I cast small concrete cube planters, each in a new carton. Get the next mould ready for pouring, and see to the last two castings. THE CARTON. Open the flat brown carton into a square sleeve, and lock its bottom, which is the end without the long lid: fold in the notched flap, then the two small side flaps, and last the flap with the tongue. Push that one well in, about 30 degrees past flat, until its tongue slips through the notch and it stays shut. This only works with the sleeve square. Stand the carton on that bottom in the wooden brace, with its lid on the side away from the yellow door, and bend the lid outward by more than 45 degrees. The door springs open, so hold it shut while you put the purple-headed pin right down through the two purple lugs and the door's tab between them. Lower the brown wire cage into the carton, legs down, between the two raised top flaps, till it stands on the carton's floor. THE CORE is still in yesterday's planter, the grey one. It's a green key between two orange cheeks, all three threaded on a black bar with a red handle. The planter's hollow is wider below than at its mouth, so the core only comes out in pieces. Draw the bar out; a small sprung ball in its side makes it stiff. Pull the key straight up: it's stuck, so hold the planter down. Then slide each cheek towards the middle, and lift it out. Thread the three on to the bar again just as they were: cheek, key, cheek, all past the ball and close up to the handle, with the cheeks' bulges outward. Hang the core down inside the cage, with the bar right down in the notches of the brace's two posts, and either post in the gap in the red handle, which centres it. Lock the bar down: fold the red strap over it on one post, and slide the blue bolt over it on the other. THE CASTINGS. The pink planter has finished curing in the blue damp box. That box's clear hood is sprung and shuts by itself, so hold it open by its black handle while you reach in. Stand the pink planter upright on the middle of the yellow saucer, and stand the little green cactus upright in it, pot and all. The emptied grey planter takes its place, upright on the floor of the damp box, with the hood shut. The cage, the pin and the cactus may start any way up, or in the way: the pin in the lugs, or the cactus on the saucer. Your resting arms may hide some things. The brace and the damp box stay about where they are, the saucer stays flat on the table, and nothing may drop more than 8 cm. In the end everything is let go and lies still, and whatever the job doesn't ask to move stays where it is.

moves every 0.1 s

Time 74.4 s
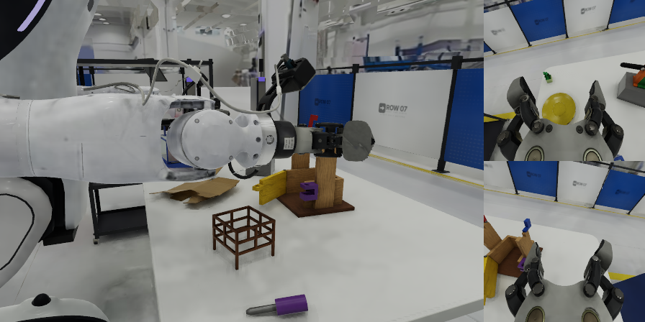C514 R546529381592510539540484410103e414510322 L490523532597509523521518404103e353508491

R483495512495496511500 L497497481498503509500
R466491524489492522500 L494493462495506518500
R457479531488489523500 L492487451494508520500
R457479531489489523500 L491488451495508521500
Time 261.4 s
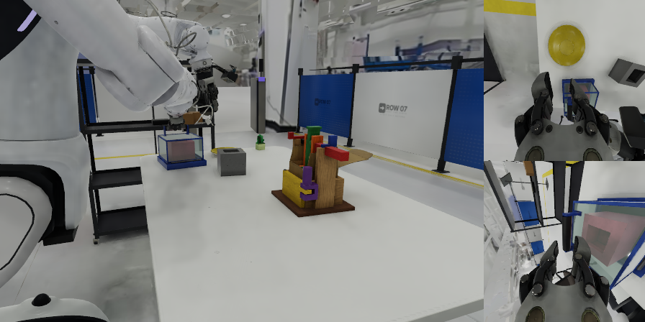C514 R441537519477548584523587457029e459498384 L478529543527596505540494408030e383451540

R499507508
R499506508
R498505508
R499505507
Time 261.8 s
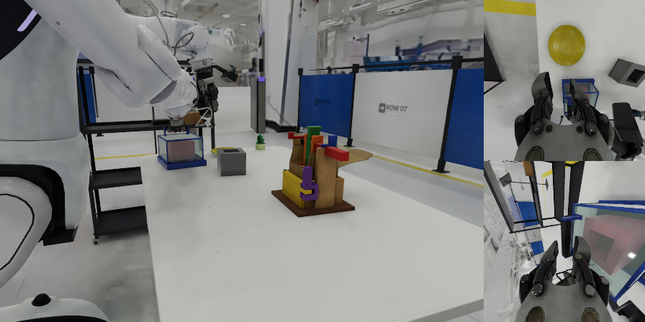C514 R440539522477548584523587457029e457497388 L478529543527596505540494408030e383451540

R499505506
R499505506
R499505506
R499503504
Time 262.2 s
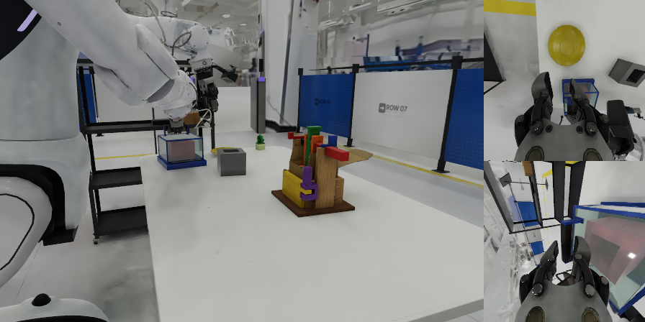C514 R439540525477548584523587457029e455496391 L478529543527596505540494408030e383451540

R500502501500500500471
R500501500500500500471
R500500500501500500482
R500500500501500500481
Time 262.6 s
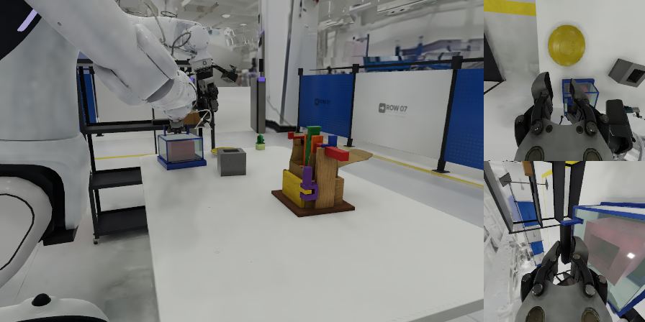C514 R439541525477548584524587457020e455496391 L478529543527596505540494408030e383451540

R500500500500500500481
hold
hold
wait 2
R505492491
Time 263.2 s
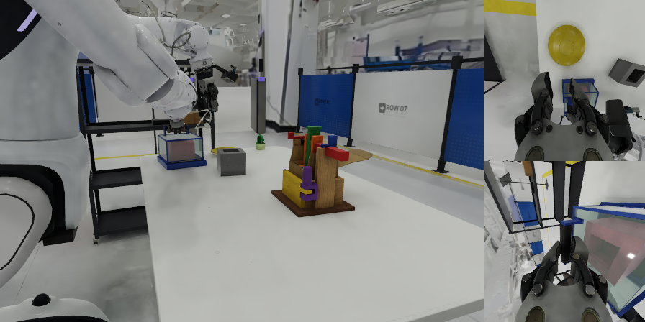C514 R440540524477548584524587457020e456496390 L478529543527596505540494408030e383451540

R509484482
R513482477
R514484476
R516488474
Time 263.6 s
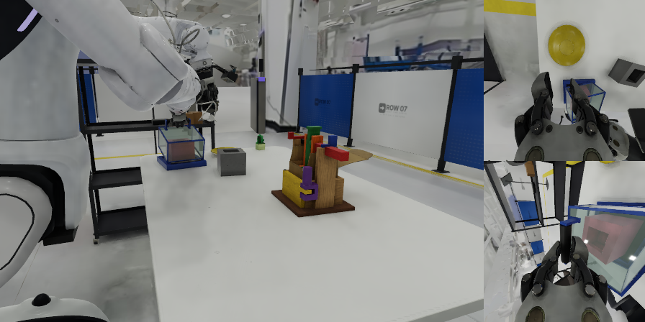C514 R444534515476548585524587457020e461497380 L478529543527596505540494408030e383451540

R517491473
R517495472
R518497471
R519501470
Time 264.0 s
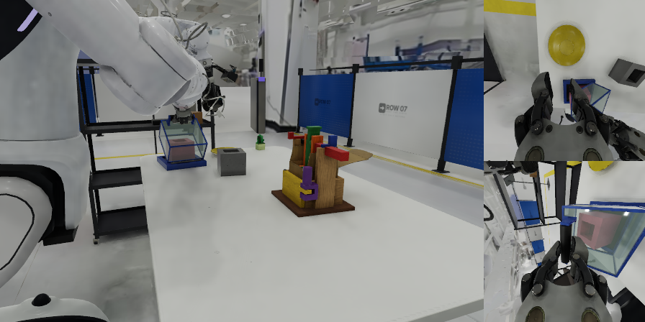C514 R449530505476547585524588458020e466498370 L478529543527596505540494408030e383451540

R519504470
R519508470
R519511470
R520513470
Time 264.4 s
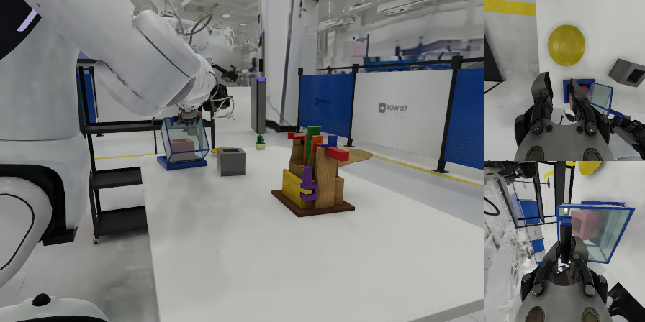C514 R454530494475547585524588459020e469497359 L478529543527596505540494408030e383451540

R520515469
R520518470
R519520472
R518524474
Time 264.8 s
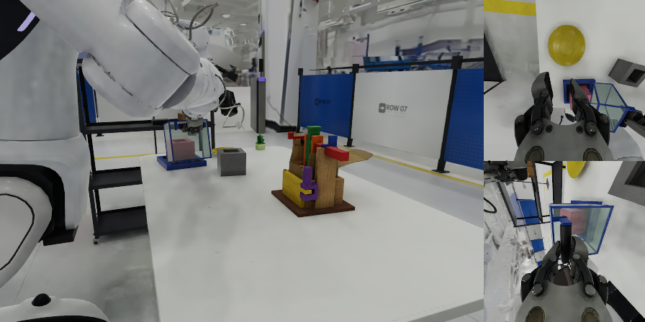C514 R460535484475547585524588459020e470497349 L478529543527596505540494408030e383451540

R517527475
R512520484 L488502490
R508513492 L477504480
R504507498 L471507477
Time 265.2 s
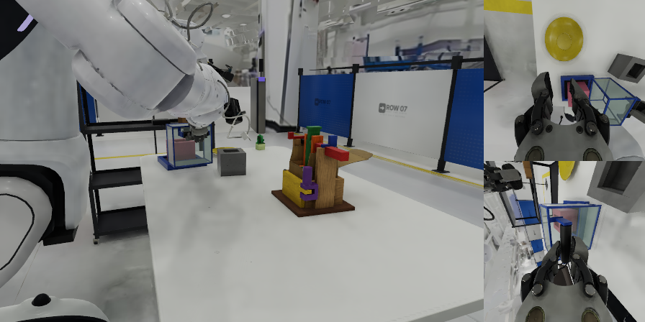C514 R463539479476547585524588458020e469497345 L473529538528596505539494408030e379451540

R504507498 L469508478
R503506498 L468507478
R503506498 L469507478
R503505498 L469507478
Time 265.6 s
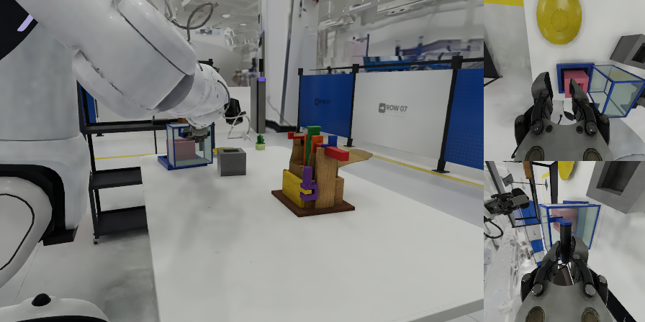C514 R463539479476547585524588458020e469497345 L462531529528596505539494408030e370449540

R503505498 L469507477
R503505498 L469507477
R503505498 L472511479
R503505498 L475513482499500502500
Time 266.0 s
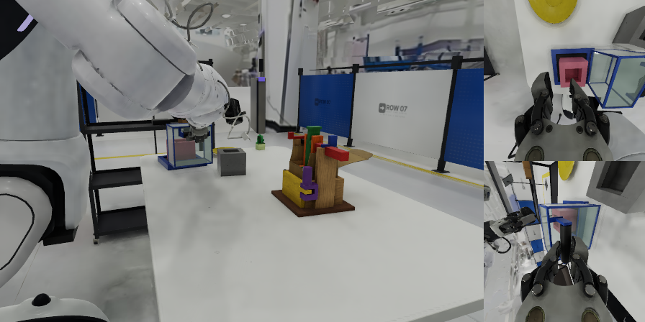C514 R463539479476547585524588458020e469497345 L452534520528596505539494408030e364448539

R503505498 L478512485
R503505498 L486508490
R503505498 L492510495
R503505498 L496513499
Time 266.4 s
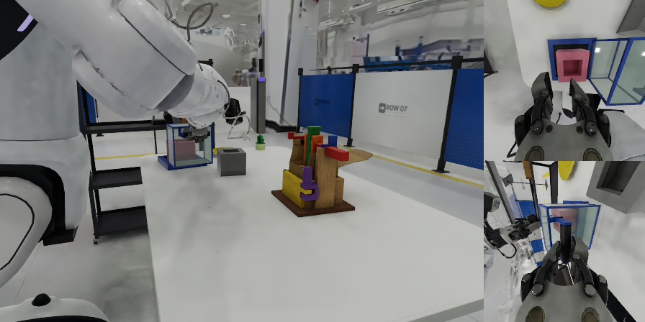C514 R463539479476547585524588458020e469497345 L448538517527596505539494408030e362448538

R503505498 L496514499
R503505498 L497512498
R503505498 L498510498
R503505498 L498509498
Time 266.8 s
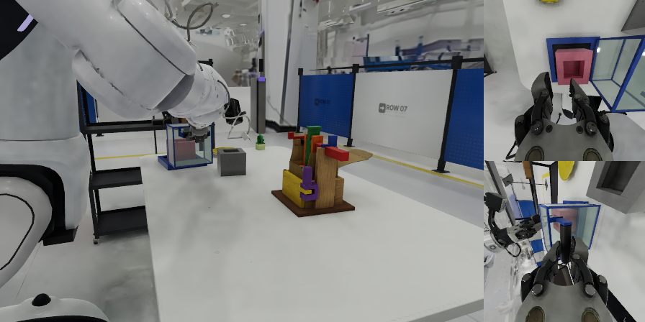C514 R463539479476547585524588458020e469497345 L447542517527596505539494408030e363449539

R503505498 L498509498
R503505498 L497509498
R503505498 L498507499
R503505498 L498504499
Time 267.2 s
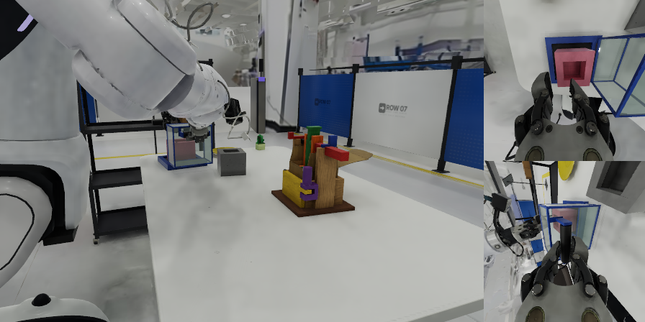C514 R463539479476547585524588458020e469497345 L447544517527596505539494408030e364449539

R503505498 L499502499
R503505498 L498501499
R503505498 L498501499
R503505498 L498501499
R503505498 L498501499
R503505498 L498501499
R503505498
R503505498
R503505498
R503505498
R503505498
R503505498
R503505498 L503510502500499500500
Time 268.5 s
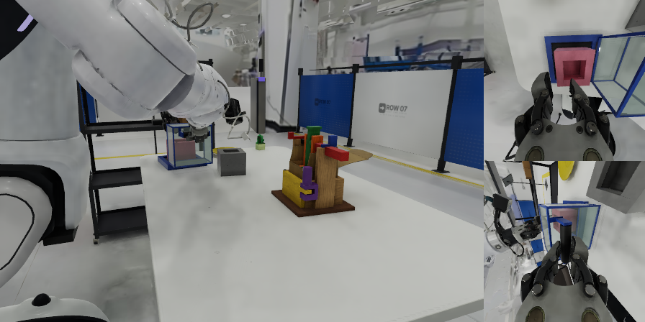C514 R463539479476547585524588458020e469497345 L447545517527596505540494408030e364450539

R503505498 L505518503500498499500
R503505498 L504520502
R503505498 L502513500
R503505498 L502510500
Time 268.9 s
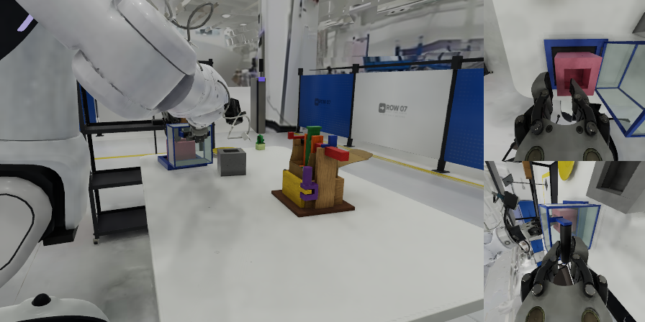C514 R463539479476547585524588458020e469497345 L448551518527596505541493409030e367452539

R503505498 L503510500
R503505498 L502510500
R503505498 L502508500
R503505498 L502507500
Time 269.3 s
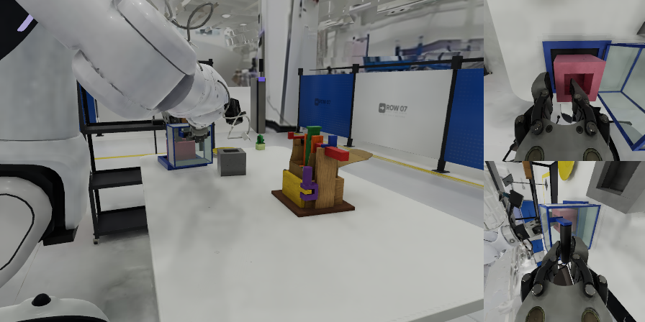C514 R463539479476547585524588458020e469497345 L449554519527596505541493409030e369453539

R503505498 L503508500
R503505498 L503508500
R503505498 L502505500
R503505498 L501502499500500500470
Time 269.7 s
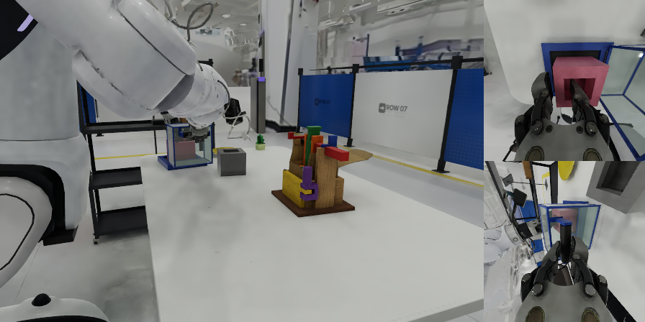C514 R463539479476547585524588458020e469497345 L450557519527596505541493409025e370454539

R503505498 L501501499500500500470
R503505498 L500500499500500500481
R503505498 L500500499500500500486
R503505498 L500501499500500501486
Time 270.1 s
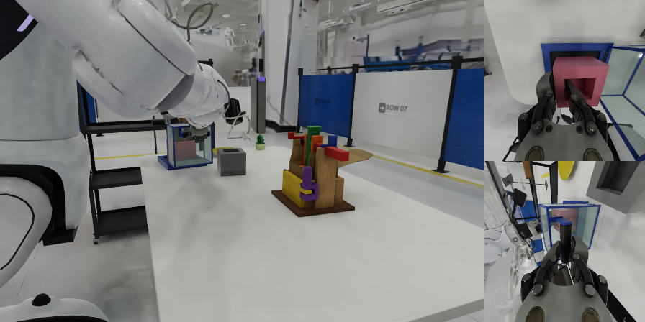C514 R463539479476547585524588458020e469497345 L450556519527596506541494409015e370455539

R503505498 L500501499500500501486
R503505498
R503505498
R503505498
R503505498
R503505498
R503505498
R503505498
R503505498
R503505498
R503505498
R503505498
R503505498
R503505498
R503505498 L500485500
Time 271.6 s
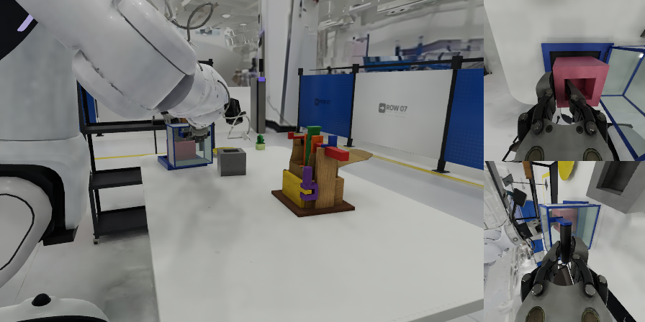C514 R463539479476547585524588458020e469497345 L449556518526596505542494409015e370454539

R503505498 L501469500
R503505498 L516467512
R503505498 L529474522501502497490
R503505498 L534486527501502497490
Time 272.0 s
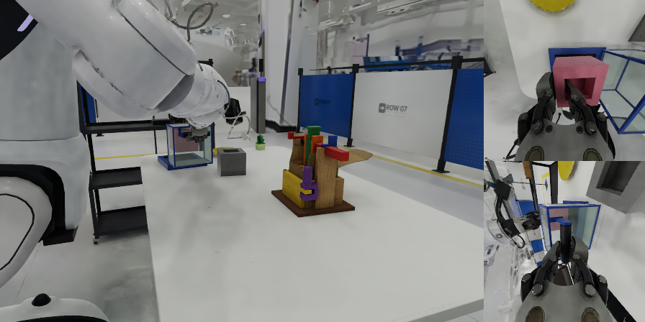C514 R463539479476547585524588458020e469497345 L454547523525597504540494409015e370452539

R503505498 L535493526501503498490
R503505498 L534497525501503498490
R503505498 L535497524501502498490
R503505498 L534497525501502499490
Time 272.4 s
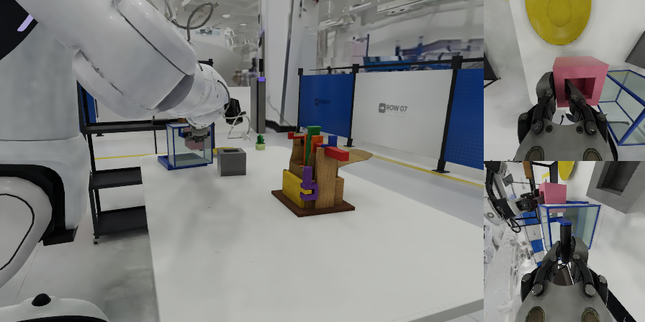C514 R463539479476547585524588458020e469497345 L465548532525597504537494407015e377454539

R503505498 L534497524501502498490
R503505498 L535496524501502498490
R503505498 L534497524500503499490
R503505498 L533496522500503498490e523511496
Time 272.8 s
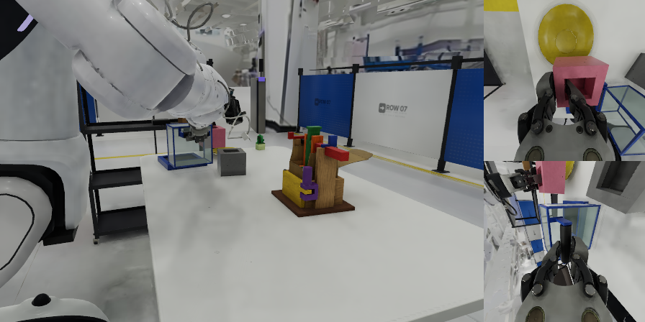C514 R463539479476547585524588458020e469497345 L476548542526596503533494406015e386456539

R503505498 L523495514e514510496
R503505498 L517499509
R503505498 L515501509500501500490
R503505498 L517498511
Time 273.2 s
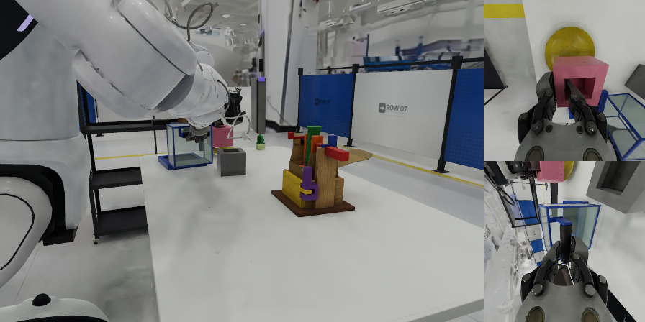C514 R463539479476547585524588458020e469497345 L482548547526596503532494406015e391459537

R503505498 L516496509500501499490
R503505498 L514496507
R503505498 L513495506
R503505498 L512495505501501499490
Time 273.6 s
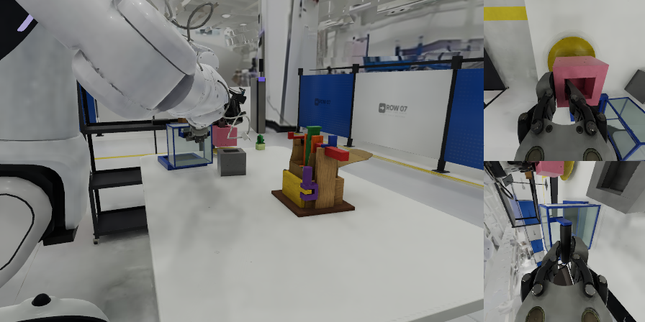C514 R463539479476547585524588458020e469497345 L486549549526596502532494405015e394460536

R503505498 L511495506
R503505498 L510496505
R503505498 L509496505
R503505498 L507496503
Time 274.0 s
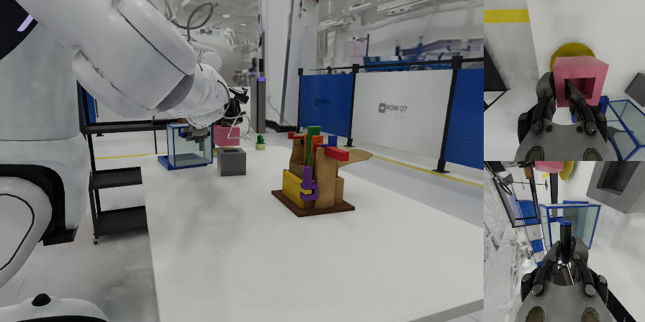C514 R463539479476547585524588458020e469497345 L488548551526596503531494405015e397460536

R503505498 L506496501
R503505498 L505496500
R503505498 L504496500
R503505498 L504496501
R503505498 L504496501
R503505498 L504496501
R503505498 L504496501
R503505498 L504496501
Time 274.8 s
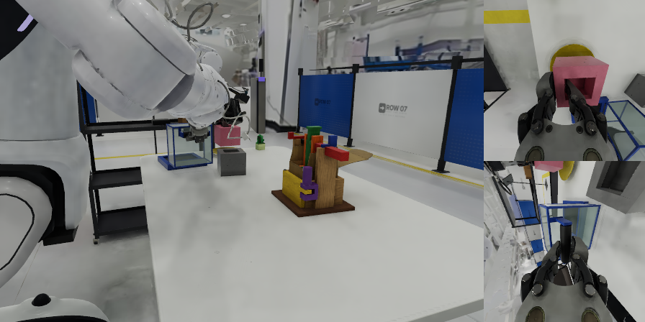C514 R463539479476547585524588458020e469497345 L488548551526596503531494405015e397460536

R503505498 L503497500
R503505498 L502498500
R503505498
R503505498
R503505498
R503505498
R503505498 L501504499499502500490
R503505498 L500509499498503500490
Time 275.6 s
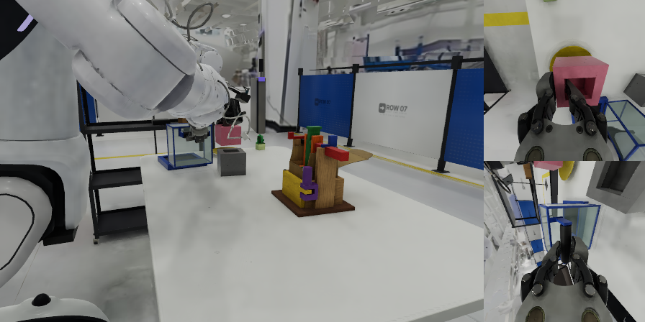C514 R463539479476547585524588458020e469497345 L490548551527596502529493405015e398460535

R503505498 L499512499
R503505498 L498512499498501501490
R503505498 L498510498
R503505498 L498510499
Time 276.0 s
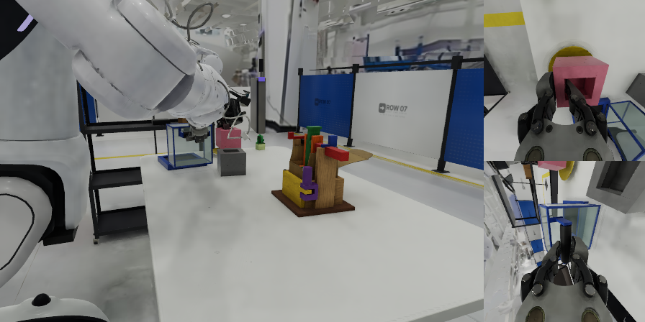C514 R463539479476547585524588458020e469497345 L490551551527596500528492404015e399462535

R503505498 L498510499
R503505498 L498511499
R503505498 L497508499
R503505498 L497505498
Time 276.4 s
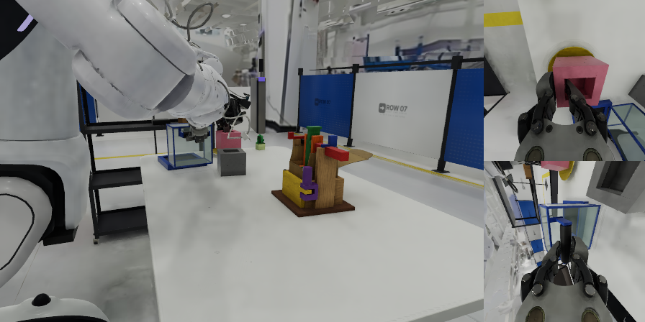C514 R463539479476547585524588458020e469497345 L490554551527596500528492404015e399463534

R503505498 L498503499500501500520
R503505498 L498502499500501500520
R503505498 L497503500500500501517
R503505498 L496503500
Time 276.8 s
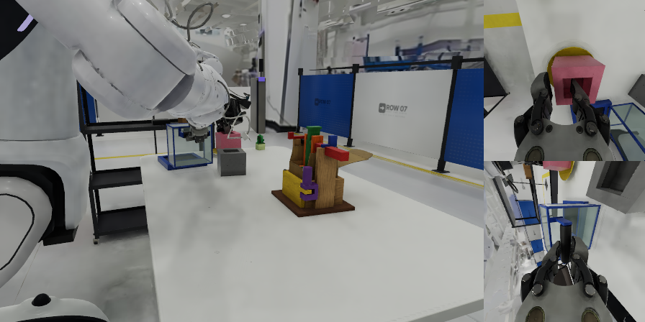C514 R463539479476547585524588458020e469497345 L490554551528596499527492404033e399463534

R503505498 L497503500
R503505498 L497503500
R503505498 L497503500
R503505498 L497503500
R503505498 L497503500
R503505498 L497502499
R503505498 L498502499
R503505498 L499501500
R503505498 L499501500
